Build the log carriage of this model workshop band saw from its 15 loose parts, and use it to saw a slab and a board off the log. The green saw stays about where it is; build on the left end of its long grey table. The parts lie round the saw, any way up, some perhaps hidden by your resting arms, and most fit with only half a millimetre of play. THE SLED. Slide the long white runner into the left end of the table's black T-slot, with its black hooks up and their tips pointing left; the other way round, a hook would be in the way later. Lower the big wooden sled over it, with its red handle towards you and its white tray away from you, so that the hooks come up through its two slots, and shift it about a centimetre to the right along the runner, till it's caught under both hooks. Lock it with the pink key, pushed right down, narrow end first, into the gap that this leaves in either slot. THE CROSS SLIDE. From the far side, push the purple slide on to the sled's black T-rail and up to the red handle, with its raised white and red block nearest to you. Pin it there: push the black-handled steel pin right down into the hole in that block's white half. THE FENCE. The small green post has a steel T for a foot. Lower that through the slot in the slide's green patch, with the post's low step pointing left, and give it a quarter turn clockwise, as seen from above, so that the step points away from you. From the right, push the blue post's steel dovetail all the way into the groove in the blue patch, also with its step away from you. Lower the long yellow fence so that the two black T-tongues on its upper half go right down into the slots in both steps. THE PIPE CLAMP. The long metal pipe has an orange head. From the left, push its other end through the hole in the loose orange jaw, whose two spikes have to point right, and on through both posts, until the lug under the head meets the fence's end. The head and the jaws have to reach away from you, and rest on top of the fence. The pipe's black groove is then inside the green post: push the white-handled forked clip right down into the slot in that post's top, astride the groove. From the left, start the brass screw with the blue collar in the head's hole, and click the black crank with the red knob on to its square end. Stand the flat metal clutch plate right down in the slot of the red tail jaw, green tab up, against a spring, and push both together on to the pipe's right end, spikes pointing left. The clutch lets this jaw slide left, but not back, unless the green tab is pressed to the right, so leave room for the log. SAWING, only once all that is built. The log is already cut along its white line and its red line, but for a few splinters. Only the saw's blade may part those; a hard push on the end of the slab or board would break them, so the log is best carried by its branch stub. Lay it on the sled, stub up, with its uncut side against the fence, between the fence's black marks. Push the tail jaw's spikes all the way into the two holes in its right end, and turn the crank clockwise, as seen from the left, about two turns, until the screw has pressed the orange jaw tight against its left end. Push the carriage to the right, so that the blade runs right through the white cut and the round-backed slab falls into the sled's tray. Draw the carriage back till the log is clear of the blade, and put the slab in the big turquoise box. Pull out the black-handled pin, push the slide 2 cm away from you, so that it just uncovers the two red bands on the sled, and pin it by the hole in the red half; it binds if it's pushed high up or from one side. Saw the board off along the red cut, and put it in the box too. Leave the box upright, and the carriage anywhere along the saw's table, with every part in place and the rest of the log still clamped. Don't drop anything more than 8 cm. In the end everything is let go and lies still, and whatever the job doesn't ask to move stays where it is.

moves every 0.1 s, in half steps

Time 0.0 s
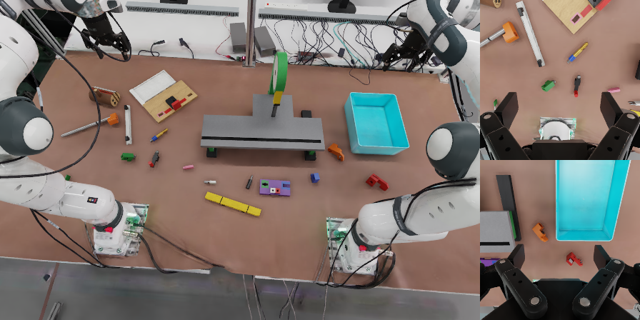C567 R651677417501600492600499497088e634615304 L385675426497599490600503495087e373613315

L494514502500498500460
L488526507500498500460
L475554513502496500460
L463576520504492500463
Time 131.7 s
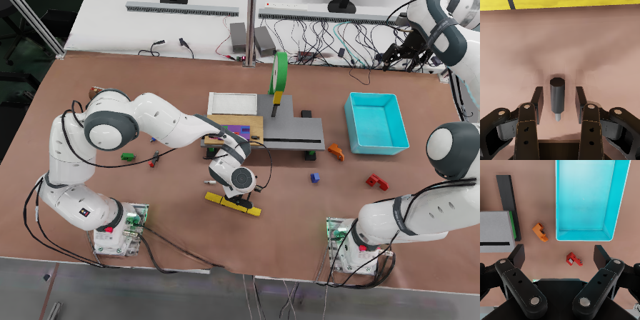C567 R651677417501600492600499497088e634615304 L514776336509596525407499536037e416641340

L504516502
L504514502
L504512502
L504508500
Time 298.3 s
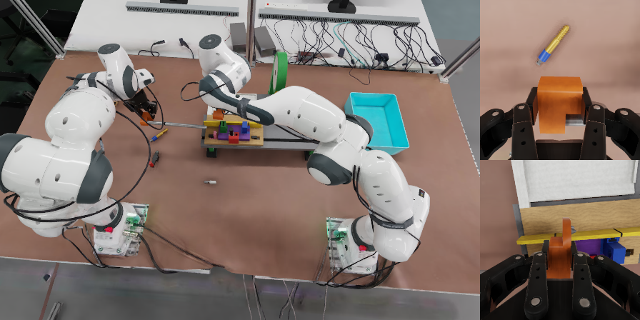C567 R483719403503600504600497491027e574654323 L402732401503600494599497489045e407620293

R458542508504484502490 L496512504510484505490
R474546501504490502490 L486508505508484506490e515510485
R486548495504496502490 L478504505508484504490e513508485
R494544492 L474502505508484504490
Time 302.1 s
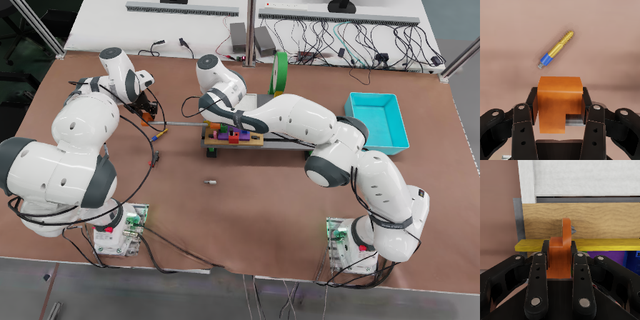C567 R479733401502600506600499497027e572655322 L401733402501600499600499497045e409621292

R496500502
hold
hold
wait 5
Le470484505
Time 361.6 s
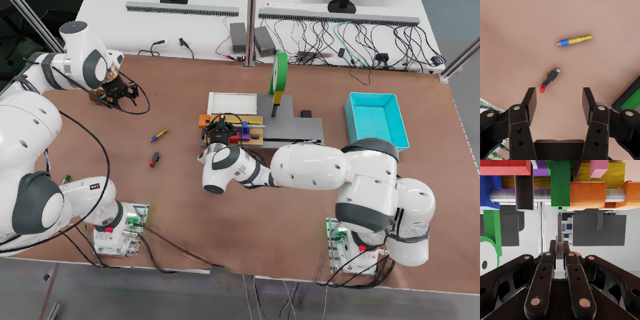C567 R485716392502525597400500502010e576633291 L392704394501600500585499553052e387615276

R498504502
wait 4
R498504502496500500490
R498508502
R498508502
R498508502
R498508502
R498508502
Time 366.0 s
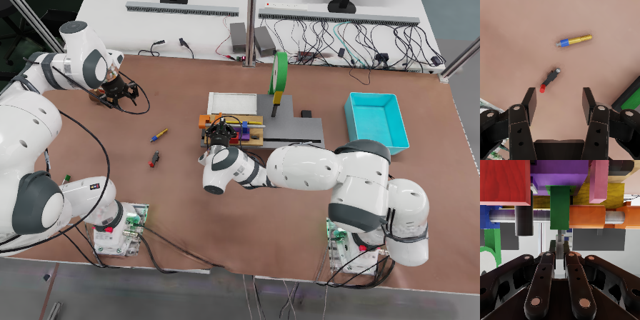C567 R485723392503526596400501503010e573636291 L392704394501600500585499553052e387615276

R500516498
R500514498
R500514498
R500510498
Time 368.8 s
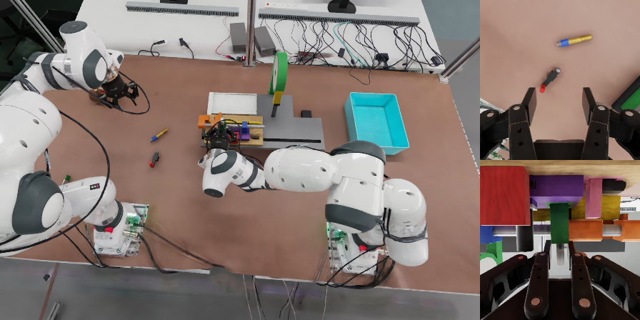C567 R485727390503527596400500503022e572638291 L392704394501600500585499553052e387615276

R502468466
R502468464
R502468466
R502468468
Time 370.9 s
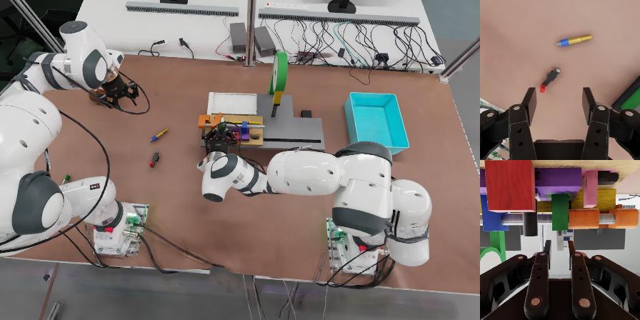C567 R485723386503527596400499503022e574635289 L392704394501600500585499553052e387615276

R499494486 L514496503496496500460
R499490472 L528492509494492500460
R506484462494502506500 L557482517490484500460
R512478457491504512500 L577476526486480501465
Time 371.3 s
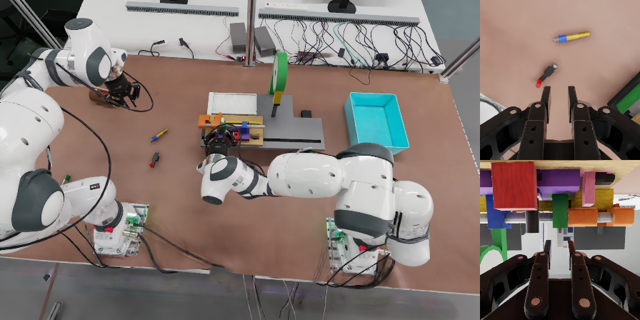C567 R485722382503527596400498504022e576634288 L397702395501600498582501557016e387615279

R530470462483506521500 L606470537478472501481
R545462470477508529500 L626466544474466503490
R571454482468514540500 L645468553468462504500
R588448490458516550500 L657472558466460504500
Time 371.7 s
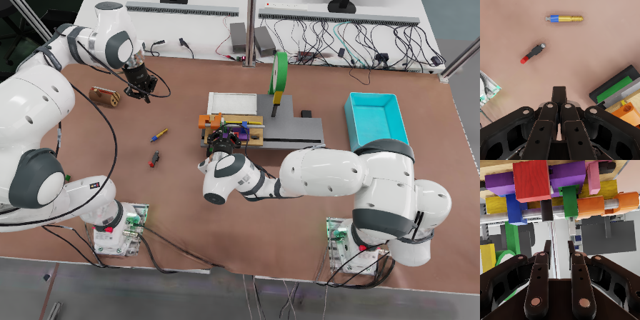C567 R491716378506538592401487511022e585627288 L416697398498599486570511571001e385613293

R606442507451522557500 L639482555470464501500
R621436520449528563500 L619492550472470499500
R629436526447534563500 L600500541476476499500
R631440523449538563500 L592502531478478501500
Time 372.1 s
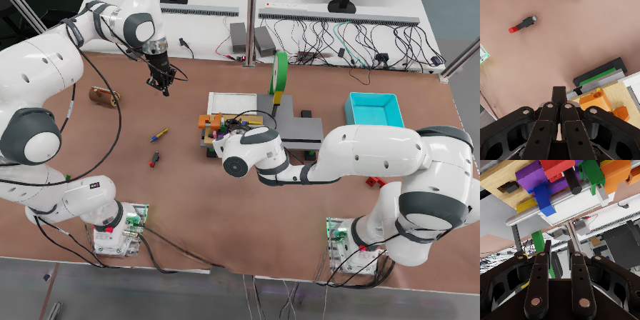C567 R509707381506562578412466534022e606616290 L432696404499597474556522580001e379614317

R631450515451542559500 L593506523480480503500
R629456510453546554500 L597506517480482505500
R628464500454550550500 L597508515482484505500
R628468496456552548500 L599510517482484505500
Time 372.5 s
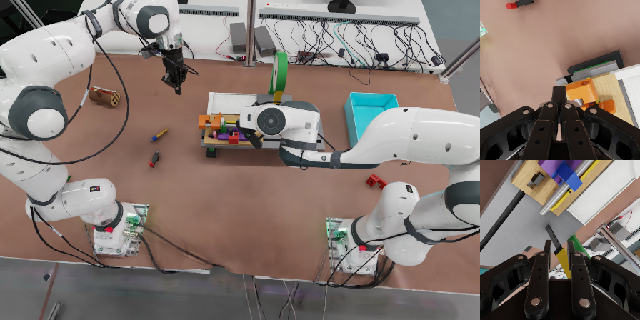C567 R530701383505582557436459565022e627612290 L444698407499594465546531583001e378621335

R632474489458556544500 L617526520478478507500
R637478483460560538500 L637540523473472511500
R641482475462564534500 L649558523469468514500
R639486469461570530500 L657574522467468516500
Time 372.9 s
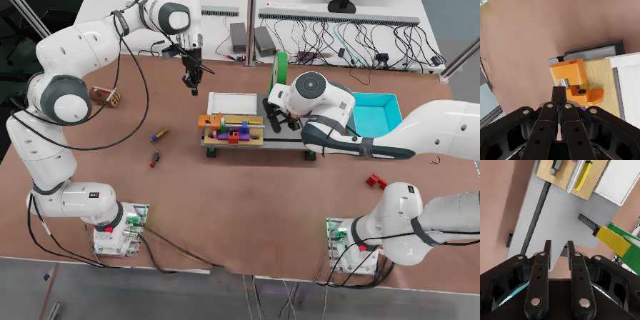C567 R551700380503594534467468589022e644613287 L461703409498589454530544585001e386635352

R634490465465574526500 L647580517469470516499
R632494465467574522500 L631574513473472513500
R589492480479554515500 L593546509482482509500
R581492482483550511500 L576536504488484507500
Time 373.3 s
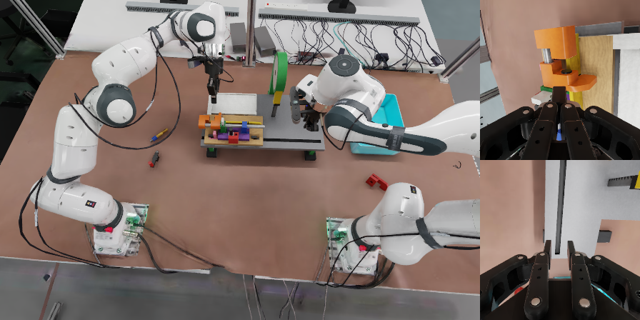C567 R569701374501599515499485599022e656615283 L478716410496581441514559580001e404660363

R579494480482552509500 L568530499490484506500e602636497
R581494482482554507500 L562530491492484506500
R581492486482552505500 L561534479490484504500
R570490493488544505500 L547534472490490500499
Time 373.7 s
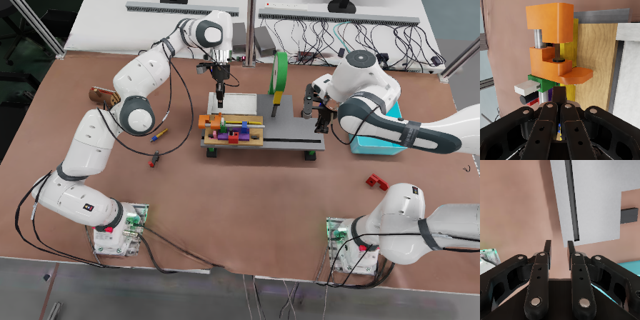C567 R581703369501600503521497598022e661617280 L484724408497578438503562578001e413675364

R558488495492538502500 L533528470494496498499
R542486500498526502500 L527512471
R532486502502518500500 L523498473500502494499e458420502
R520484507504514500500 L517488477502502494500e458416502
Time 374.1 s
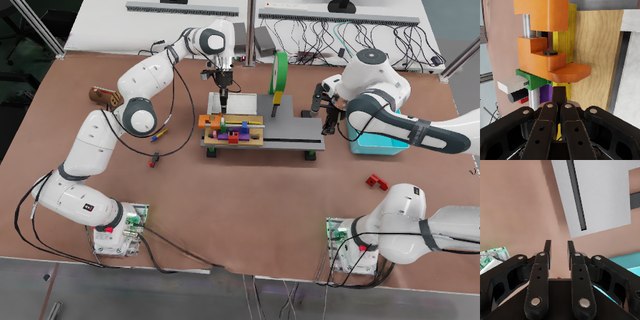C567 R586703368500600499529501596022e664618278 L487730406499576435500565576001e413677364

R514484509504512500500 L505480478502504498500
R513484511504512500500 L497474482504506498500
R511482513506510500500 L501474484504506496499
R511482515506510500500 L505478486502506494500
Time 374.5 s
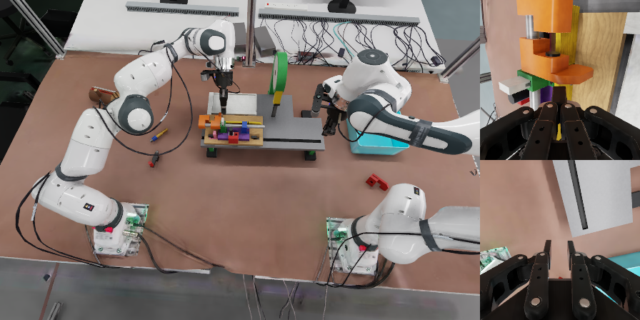C567 R587703367500600498530502595022e664619278 L486730406498577436499564577001e411673365

R511482515506510500500 L507480484502506494499
R511482515506510500500 L509482484500506492499
R511482515506510500500 L509482486500506492500
R511482515506510500500 L509480486500506492500
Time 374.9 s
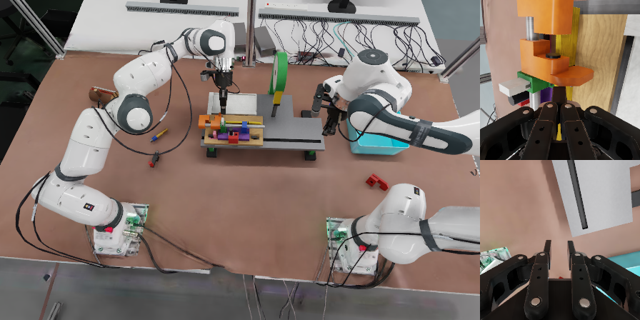C567 R587703367500600498531501595022e664619278 L486730406498577436499564577001e411672365

R509482514506508500500 L509478486502506492499
R507484514506506500500 L511478485502506492499
R502488510 L511478485502506492500e490468495
R500494510 L511478485500506492499
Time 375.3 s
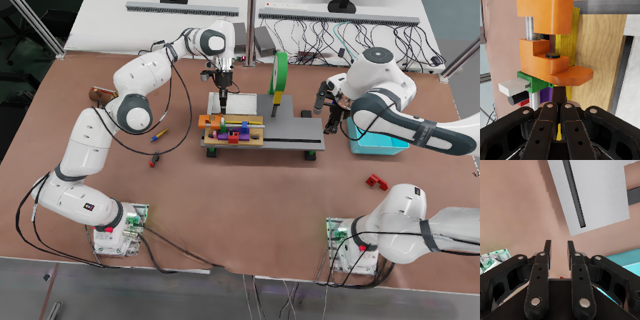C567 R588702368499600500534501594022e665619276 L486730406498577436499564577001e410672365

R500496508 L509478486500506492500
R500496508 L509478486500506492500
R500498508 L511478485500506492499
R500498508 L511478485500506492499
R500498508 L511478483500506492499
R500498508 L511478483500506492499
R500498508 L511478483500506492499
R500498508 L511478483500506492500
R502498510 L511478483500506492499
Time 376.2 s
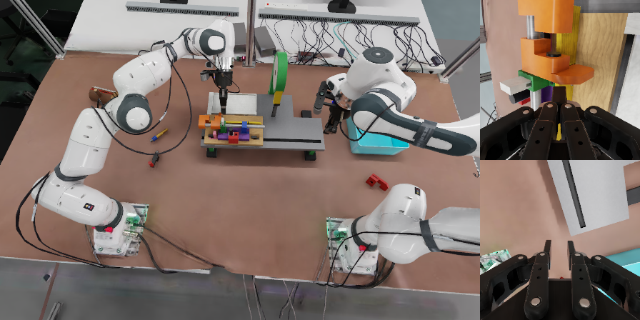C567 R588701368499600500534500594022e665619276 L487729406499577436499564577001e410671365

R502498510 L507482486502508494499
R502500510 L501490486500506498499
R502500508 L499502486
R502500508 L499510488
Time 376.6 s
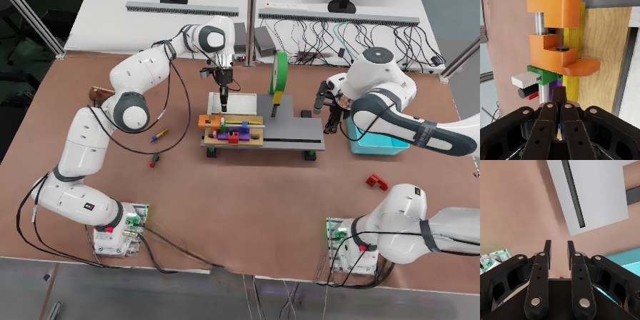C567 R588701368499600500534500594022e665619276 L488725405500578437502563578001e409668364

R502500508 L499516488
R502500508 L499516488
R502500508 L499514488
R502500508 L501514490
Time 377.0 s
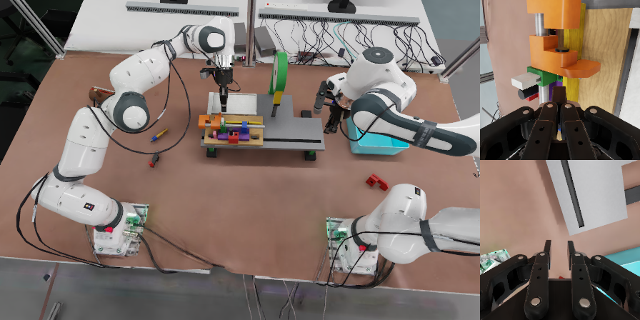C567 R588701368500600501534499594022e665619276 L487726405499577437502563577001e409668364

R500500506 L501512490
R500502504 L501512490
R500502504 L501512490
R498502504 L501512490
R498502504 L501512490
R498502504 L501512490
R498502504 L502512492
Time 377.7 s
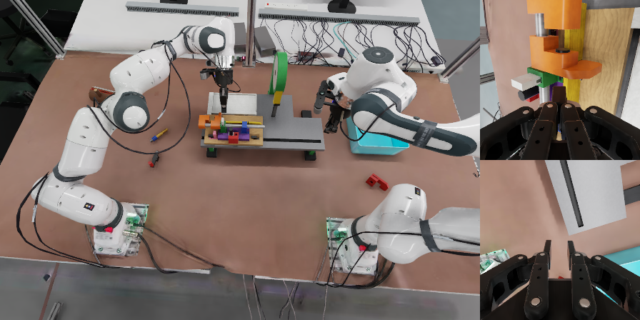C567 R588701368500600501534499594022e665619276 L487726405499577436502564577001e409668364

R498502504 L502508494
R498502504 L502504498
R498502504
R498502504
R498502504
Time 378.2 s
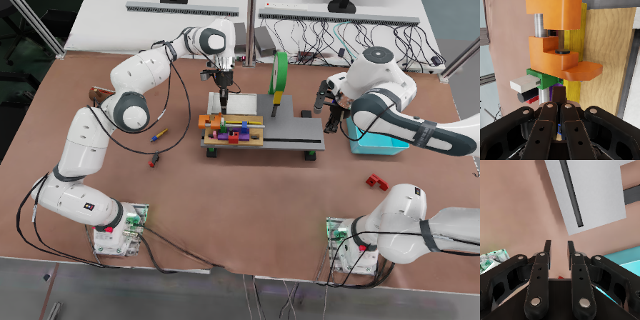C567 R588701369500600501534499594022e665619276 L487727404499577436502564577001e409668364

R498502502 L502508494
L501516488
L501522480
L495524476
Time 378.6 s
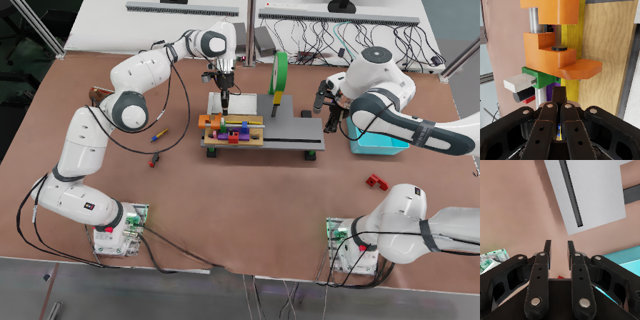C567 R588701369500600501534499594022e664619276 L489730403499577436502564577001e408667364

L491522474
L491520472
L491510478
L493502484
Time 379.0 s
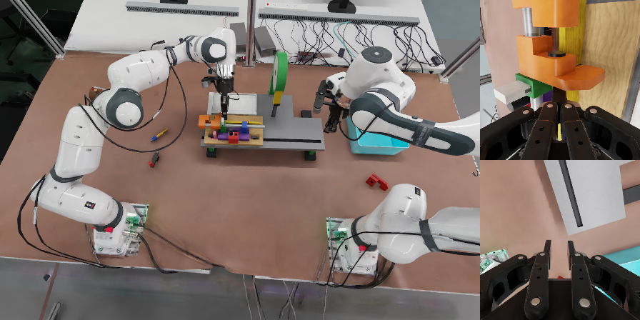C567 R588701369500600501534499594022e664619276 L488734400499577436502564577001e405663364

L491494488
L492492492
L488492495
L486492495
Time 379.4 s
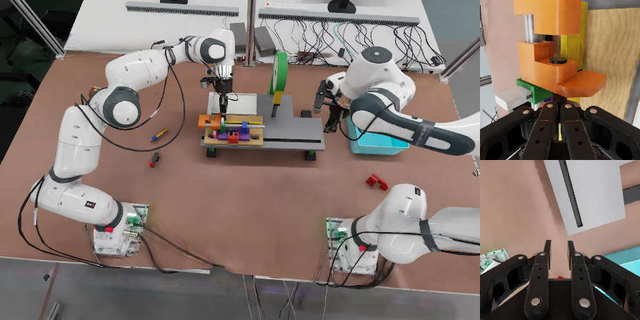C567 R588701369500600501534499594022e664619276 L486734400498577436502564577001e404661364

L486492495
L486492495
L484492495
L484492495
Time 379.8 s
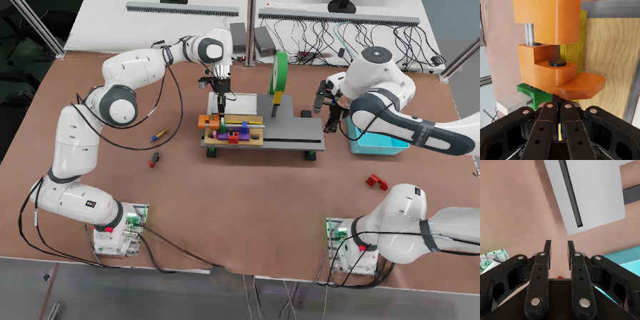C567 R588701369500600501534499594022e664619276 L484734400499577436502564577001e402660364

L484492495
L486492493
L492492492
L496492492
